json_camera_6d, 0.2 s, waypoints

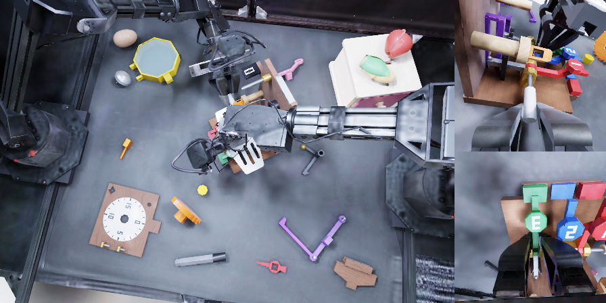R 43 -9 706, 11 19 98, -42 -88 22, 6. L 8 -128 732, 27 93 26, -87 35 -34, 9. Camera 718, -1 -23 -97
{"right": {"position": [0.043, -0.009, 0.706], "rotation": [-0.902, 0.432, 0.020, -0.417, -0.882, 0.220], "gripper": 0.006}, "left": {"position": [0.008, -0.128, 0.732], "rotation": [0.405, 0.134, -0.904, -0.873, 0.349, -0.340], "gripper": 0.009}}

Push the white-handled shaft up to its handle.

{"right": {"position": [0.039, -0.010, 0.697], "rotation": [-0.907, 0.418, -0.053, -0.419, -0.884, 0.206], "gripper": 0.000}, "left": {"position": [0.009, -0.122, 0.728], "rotation": [0.402, 0.134, -0.906, -0.878, 0.339, -0.339], "gripper": 0.007}}
